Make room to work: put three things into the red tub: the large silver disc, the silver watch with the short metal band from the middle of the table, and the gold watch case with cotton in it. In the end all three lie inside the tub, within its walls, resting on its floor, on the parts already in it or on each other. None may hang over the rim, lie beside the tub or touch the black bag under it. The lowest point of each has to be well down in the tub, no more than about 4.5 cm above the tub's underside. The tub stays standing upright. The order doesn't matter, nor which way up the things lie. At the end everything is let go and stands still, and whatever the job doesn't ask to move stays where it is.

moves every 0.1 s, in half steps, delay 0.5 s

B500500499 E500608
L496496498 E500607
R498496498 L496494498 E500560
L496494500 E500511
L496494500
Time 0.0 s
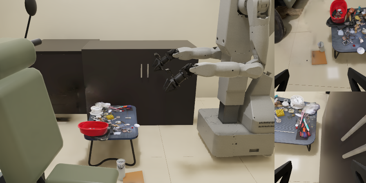C520 R534644799422563506493482598089e684609798 L543641648423562485493515599089e693610669 E500559

L496494500 B505500500
L498496500 B510500500
B515500500
B518500500
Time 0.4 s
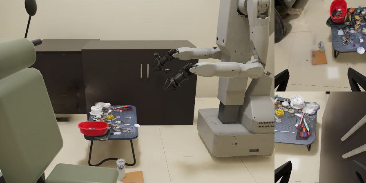C520 R534644799422563506493482598089e684609798 L543641648423562485493515599089e692610669 E500575

B520500500
B520500500
B520500500
B520500500
B520500500
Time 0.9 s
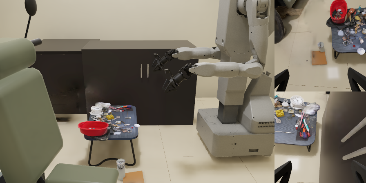C520 R532644799422563506493482598089e682609798 L541641648423562485493515599089e691610669 E500575

B520500500
B520500500
B520500500
B519500500
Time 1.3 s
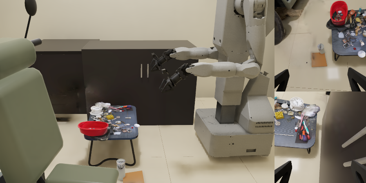C520 R526644799422563506493482598089e677609798 L536641648423562485493515599089e685610668 E500575

B519500500
B519500500
B520500500
B520500500
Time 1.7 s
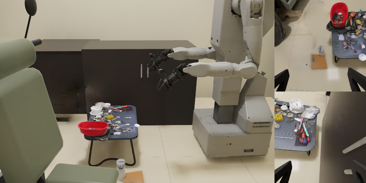C520 R521644798422563506493482598089e672609797 L531641647423562485493515599089e681610668 E500575

B520500500
B520500500
B520500500
B520500500
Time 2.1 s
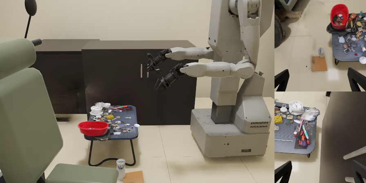C520 R517644798422563506493482598089e667609797 L526641647423562485493515599089e676610668 E500575

B520500500
B520500500
B520500500
B519500500
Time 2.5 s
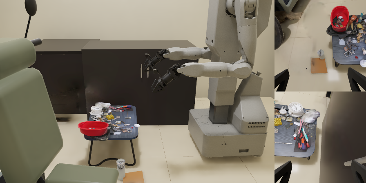C520 R512644798422563506493482598089e663609797 L522641647423562485493515599089e671610667 E500575

B519500500
B519500500
B520500500
B520500500
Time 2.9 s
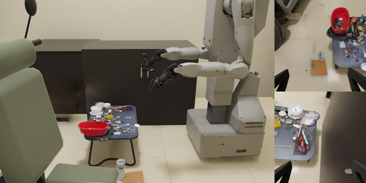C520 R507644797422563506493482598089e658609796 L517641647423562485493515599089e667610667 E500575

B520500500
B520500500
B520500500
B520500500
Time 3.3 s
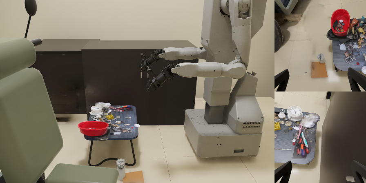C520 R502644797422563506493482598089e653609796 L511641646423562485493515599089e661610667 E500575

B520500500
B520500500
B520500500
B520500500
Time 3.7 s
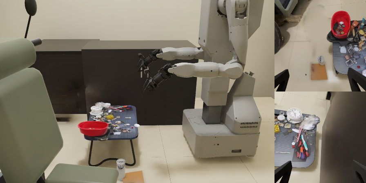C520 R498644797422563506493482598089e649609796 L507641646423562485493515599089e657610666 E500575

B520500500
B519500500
B519500500
B519500500
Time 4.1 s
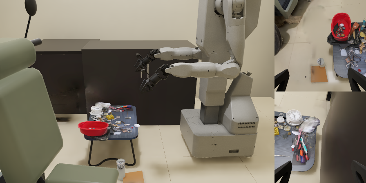C520 R492644796422563506493482598089e643609795 L502641646423562485493515599089e651610666 E500575

B520500500
B520500500
B520500500
B520500500
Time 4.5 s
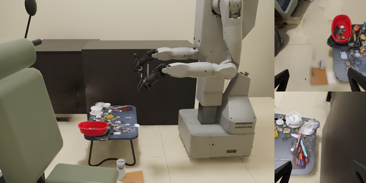C520 R487644796422563506493482598089e638609795 L497641645423562485493515599089e647610666 E500575

B520500500
B520500500
B520500500
B520500500
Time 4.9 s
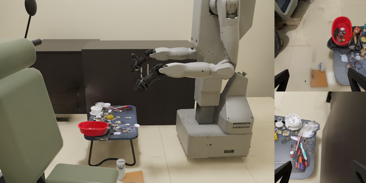C520 R483644796422563506493482598089e633609795 L492641645423562485493515599089e642610665 E500575

B520500500
B520500500
B520500500
B519500500
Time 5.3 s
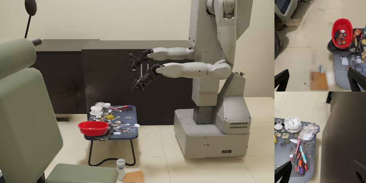C520 R478644795422563506493482598089e629609794 L487641645423562485493515599089e637610665 E500575

B519500500
B519500500
B520500500
B520500500
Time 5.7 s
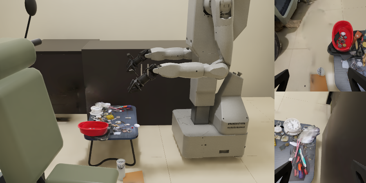C520 R473644795422563506493482598089e624609794 L482641644423562485493515599089e632610665 E500575

B520500500
B520500500
B520500500
B520500500
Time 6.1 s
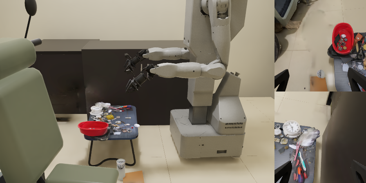C520 R468644795422563506493482598089e619609794 L478641644423562485493515599089e627610664 E500575

B520500500
B520500500
B520500500
B519500500
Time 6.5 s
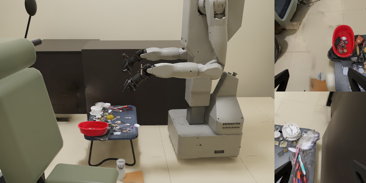C520 R463644794422563506493482598089e614609793 L473641644423562485493515599089e622610664 E500575

B519500500
B519500500
B520500500
B520500500
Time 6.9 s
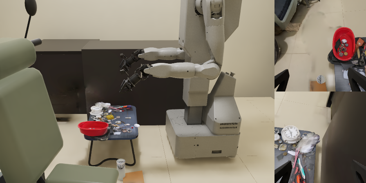C520 R458644794422563506493482598089e609609793 L468641643423562485493515599089e617610664 E500575

B520500500
B520500500
B520500500
B520500500
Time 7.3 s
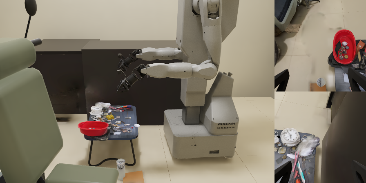C520 R454644794422563506493482598089e604609793 L463641643423562485493515599089e613610663 E500575

B520500500
B520500500
B520500500
B520500500
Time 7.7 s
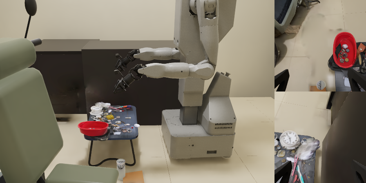C520 R449644793422563506493482598089e600609792 L458641643423562485493515599089e608610663 E500575

B519500500
B519500500
B519500500
B520500500
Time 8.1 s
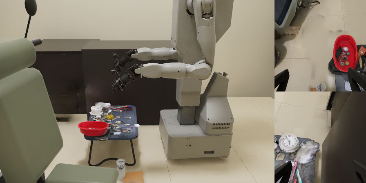C520 R444644793422563506493482598089e595609792 L454641642423562485493515599089e604610663 E500575

B520500500
B520500500
B520500500
B520500500
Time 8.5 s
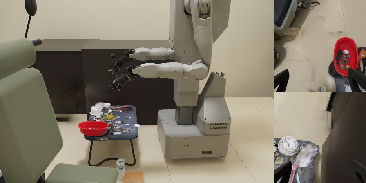C520 R439644793422563506493482598089e590609792 L448641642423562485493515599089e598610662 E500575

B520500500
B520500500
B520500500
B520500500
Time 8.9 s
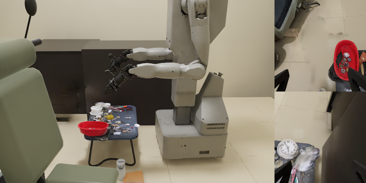C520 R434644792422563506493482598089e585609791 L444641642423562485493515599089e593610662 E500575

B520500500
B519500500
B519500500
B519500500
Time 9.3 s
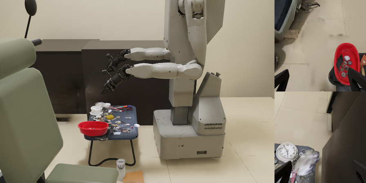C520 R430644792422563506493482598089e581609791 L439641641423562485493515599089e589610662 E500575

B520500500
B520500500
B520500500
B520500500
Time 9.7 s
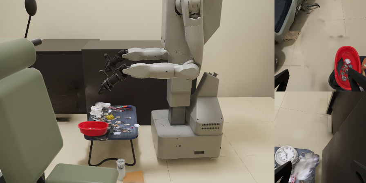C520 R424644792422563506493482598089e575609791 L434641641423562485493515599089e584610661 E500575

B520500500
B520500500
B520500500
B520500500
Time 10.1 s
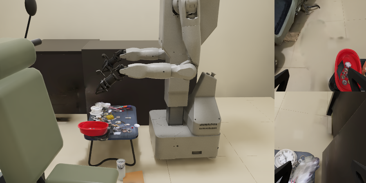C520 R420644791422563506493482598089e571609790 L430641641423562485493515599089e579610661 E500575

B515500500
B510500500
hold
hold
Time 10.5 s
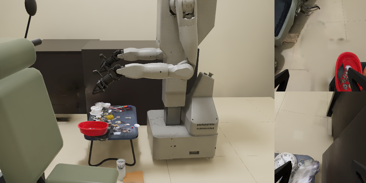C520 R415644791422563506493482598089e566609790 L425641640423562485493515599089e575610661 E500575

hold
hold
R500514500e500514500 L500514500e500514500
R500528500e500528500 L500528500e500528500
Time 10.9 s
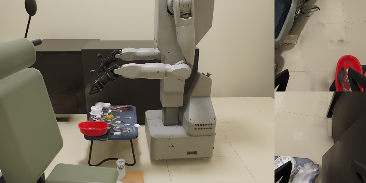C520 R412644791422563506493482598089e563609790 L421641640423562485493515599089e571610660 E500575

R500540500e500540500 L500542500e500540500
R500546500e500544500 L500546500e500544500
R500546500e500546500 L500546500e500546500
R500546500e500546500 L500548500e500546500
R500546500e500546500 L500546500e500546500
R500546500e500546500 L500546500e500546500
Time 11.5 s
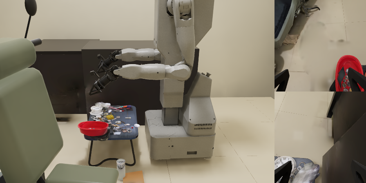C520 R411646791422562506493482598089e562612790 L421643640423562485493515599089e570612660 E500575

R500546500e500546500 L500546500e500546500
R500546500e500546500 L500546500e500546500
R500546500e500546500 L500546500e500546500
R500546500e500546500 L500546500e500546500
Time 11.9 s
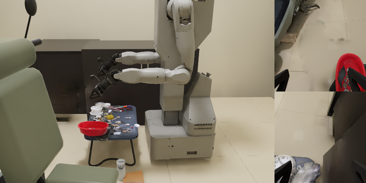C520 R411653791422563506493482598089e562619790 L421650640423562485493515599089e570619660 E500575

R500546500e500544500 L500546500e500544500
R500546500e500544500 L500546500e500544500
R500546500e500546500 L500546500e500546500
R500534500e500534500 L500536500e500534500
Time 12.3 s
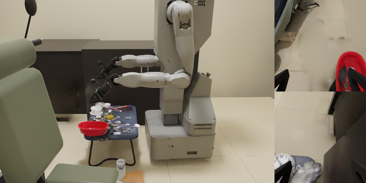C520 R411661791422563506493482598089e562626790 L421658640423562485493515599089e570627660 E500575

R500522500e500522500 L500524500e500522500
R500512500e500514500 L500512498e500514500
R500508500e500512500 L500508500e500512500
R500508500e500512500 L500510500e500512500
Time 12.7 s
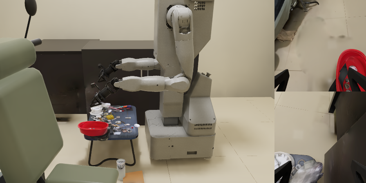C520 R411668791422563506493482598089e562632790 L421665640423562485493515599089e570633660 E500575

R500510500e500514500 L500510500e500514500
R500512500e500514500 L500512500e500514500
R500510500e500512500 L500510502e500512500
R500508500e500512502 L500508502e500512500
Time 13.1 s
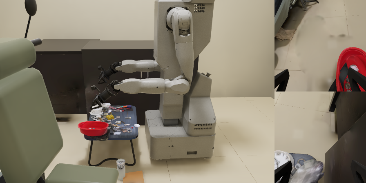C520 R411670791422563506493482598089e562635790 L421667640423562485493515599089e570636660 E500575

R498508500e500514502 L500510500e500514500
R500510500e500514500 L500512500e500514500
R500510500e500512500 L500510500e500512500
R500510500e500512500 L500508500e500512500
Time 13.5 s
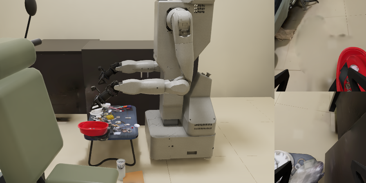C520 R411671791422563506493482598089e562636790 L421668640423562485493515599089e570637660 E500575

R500508500e500514500 L500510500e500514500
R500508500e500516500 L500510500e500516500
R500512500e500516500 L500512500e500516500
R500510500e500512500 L500508502e500512500
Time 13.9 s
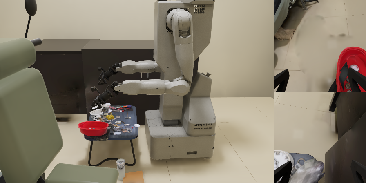C520 R411672791422563506493482598089e562637790 L421669640423562485493515599089e570638660 E500575

R500508500e500512502 L500510502e500512500
R500506500e500512502 L500508500e500512500
R500504500e500512500 L500506500e500512498
R500506502e500510500 L500506500e500510498
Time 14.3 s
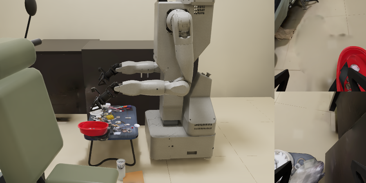C520 R411673791422563506493482598089e562638790 L421670640423562485493515599089e570639660 E500575

R500504500e500506500 Le500506500
Re500504500 Le500504500
hold
hold
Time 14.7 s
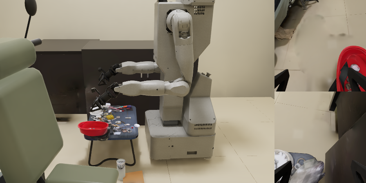C520 R411674791422563506493482598089e562639790 L421671640423562485493515599089e571639660 E500575

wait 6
R500504500
hold
hold
R500504500
hold
R500504500 L511508509496508496500
R500504500 L521514517494514494500
R500504500 L542522529489526489500
L560534536485534483500
R500504500 L570538539481540481500
R500504500 L570536533479540481500
R500504500 L568532535479540481500
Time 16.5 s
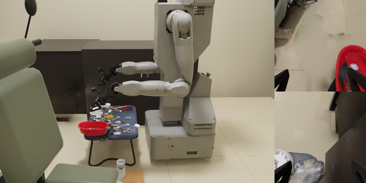C520 R411674791422563506493482598089e562640790 L422671643423563488498516599089e573639656 E500575

R500504500 L568532537479542483500
R500504500 L566532536481542483500
L566532534479542481500
R500504500 L564530534479540483495
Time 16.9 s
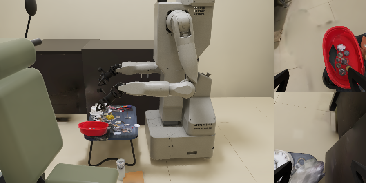C520 R411674791422563506493482598089e562640790 L434678653430572502528525593089e579636642 E500575

R500504500 L558526536481542485495e482472437
R500504500 L556524536481542485490
L556526538481540483490
L557526540481542483490
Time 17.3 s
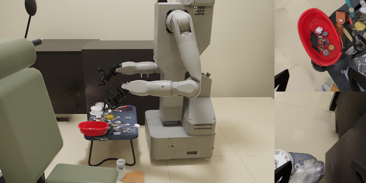C520 R411674791422563506493482598089e562640790 L447684662442580511554529579089e582630626 E500575

L550522535481540485490
L548522533481540485490e457490477
L546522537483540485492e459496489
L549524543483540485500
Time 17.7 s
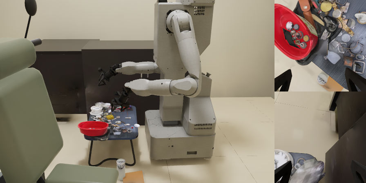C520 R411674791422563506493482598089e562640790 L464691674460590516582527550076e578623612 E500575

L557528550485542483500
L545524541483542487500
R500504500 L541524539483540487500e458516521
L528526536485538487500e464522534
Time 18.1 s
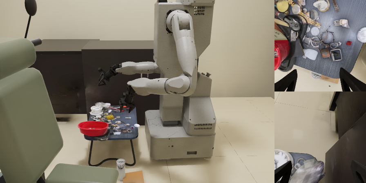C520 R411674791422563506493482598089e562640790 L477696682477596512596521520062e569619606 E500575

L531534542487534485500
L528556534493520489500
L505570520
L498568506
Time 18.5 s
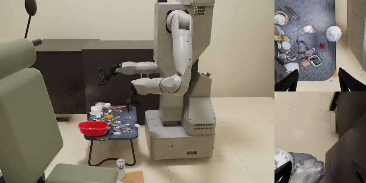C520 R411674791422563506493482598089e562640790 L490702691492599507599508492061e561619607 E500575

L510560501e524526530
L508546503e524522526
L508538507
L507522509
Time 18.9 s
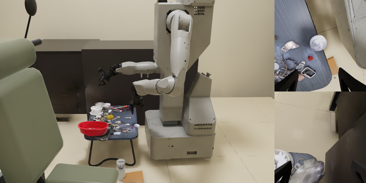C520 R411674791422563506493482598089e562640790 L495711698499600500596501473061e556623613 E500575

L502508506
L500504504
R500504500 L500504502
L500506502
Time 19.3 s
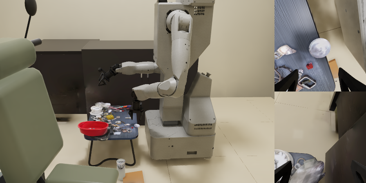C520 R411674791422563506493482598089e562640790 L496720696501600499596499473061e559626617 E500575

L500504502
L500504502
L500504502
L500504502
R500504500 L500504502
L500504500
L500504500
R500504500 L500504500
L498522504
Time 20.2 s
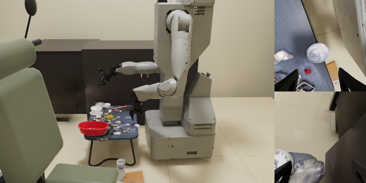C520 R411674791422563506493482598089e562640790 L497721697501600500596499473061e559627619 E500575

R500504500 L497540508
L499550510
R500504500 L501548510502500500500
R500504500 L504540506
L508534503
L504522500
L502512502
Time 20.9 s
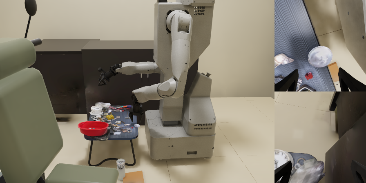C520 R411674791422563506493482598089e562640790 L496727698500600499596500473061e559628622 E500575

L502506502500500498495
L502504500500500498495
L502504500500500500490
L502504500500500500490
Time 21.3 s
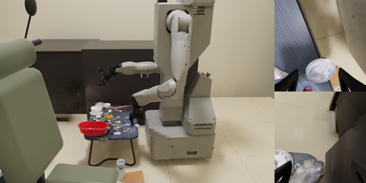C520 R411674791422563506493482598089e562640790 L496733698500600500596500472061e560630625 E500575

L502504500500500500490
R500504500 L502504500500500500490
L500504498500500500490
L500504500500500500490
